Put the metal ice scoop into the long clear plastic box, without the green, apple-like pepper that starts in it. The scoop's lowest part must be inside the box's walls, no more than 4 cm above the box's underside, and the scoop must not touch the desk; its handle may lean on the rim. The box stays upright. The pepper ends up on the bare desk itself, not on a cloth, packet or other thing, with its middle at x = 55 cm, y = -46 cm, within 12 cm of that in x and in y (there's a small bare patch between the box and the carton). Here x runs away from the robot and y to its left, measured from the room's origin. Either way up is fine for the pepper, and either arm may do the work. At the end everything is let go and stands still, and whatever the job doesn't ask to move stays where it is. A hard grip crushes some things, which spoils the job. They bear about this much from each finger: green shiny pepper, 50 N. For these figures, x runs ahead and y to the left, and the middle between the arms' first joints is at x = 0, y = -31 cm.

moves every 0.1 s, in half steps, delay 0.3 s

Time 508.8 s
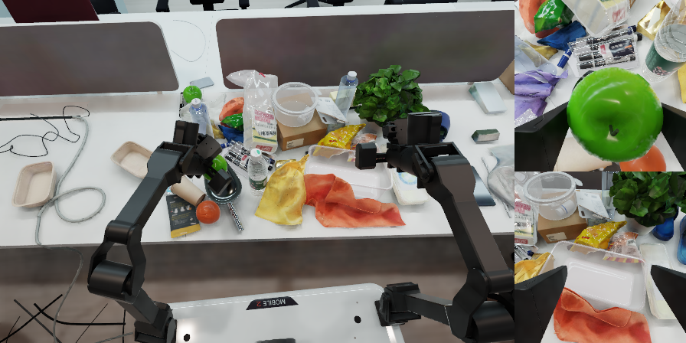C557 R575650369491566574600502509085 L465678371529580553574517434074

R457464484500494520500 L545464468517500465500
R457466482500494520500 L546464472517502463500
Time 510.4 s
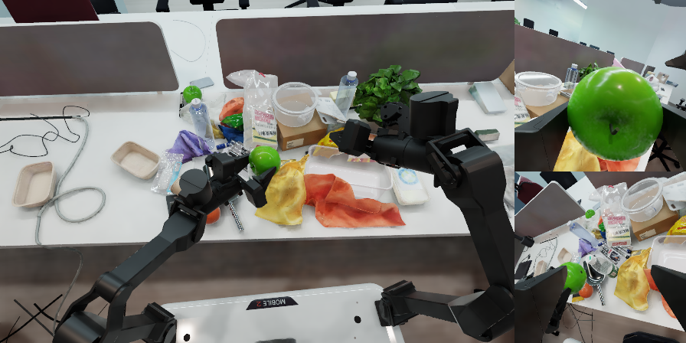C557 R543621351444553564578559521085 L503643353578496563558468425074

R479476468493492513500 L531468489509516465500
R484480475493494511500 L525474488511516467500
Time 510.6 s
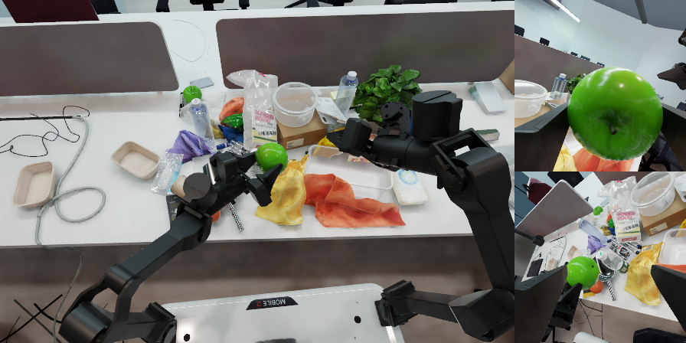C557 R540617348439550561574564521085 L506639352579484559550464422074

R488482477493494509500 L519476488513516467500
R491490485496496506500 L511486491510512473500
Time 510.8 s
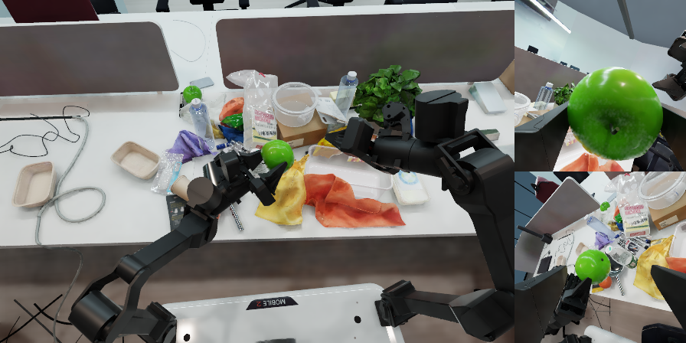C557 R538615345435549558570568521085 L510636350580473553541461418074

R495496492 L507492493508508481500
L502496496505504490500
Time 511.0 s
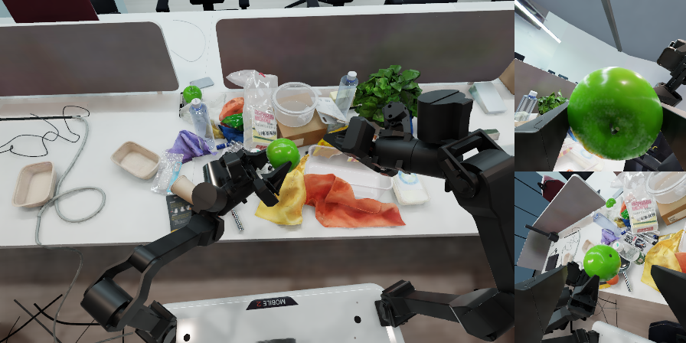C557 R536613342432547556567572520085 L512633349579461548532460414074

hold
hold
